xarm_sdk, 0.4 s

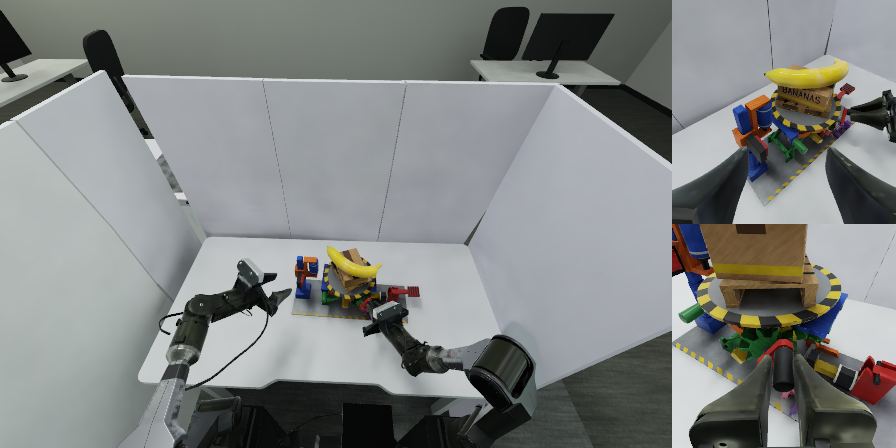R 309 -74 131, 81 45 -37, 49 -87 0, 16. L 278 193 297, 65 -59 -48, -67 -74 0, 61. Camera -95 19 944, 68 4 -73, 5 -100 0
right.set_servo_cartesian([308.9, -74.0, 131.5, 179.3, -68.1, 29.7])
right.set_gripper_position(135)
left.set_servo_cartesian([277.6, 192.5, 297.0, -180.0, -61.1, -42.4])
left.set_gripper_position(524)

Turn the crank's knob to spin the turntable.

right.set_servo_cartesian([309.6, -81.3, 110.9, 180.8, -66.8, 28.0])
right.set_gripper_position(97)
left.set_servo_cartesian([277.4, 192.5, 297.3, -179.7, -61.1, -42.7])
left.set_gripper_position(529)
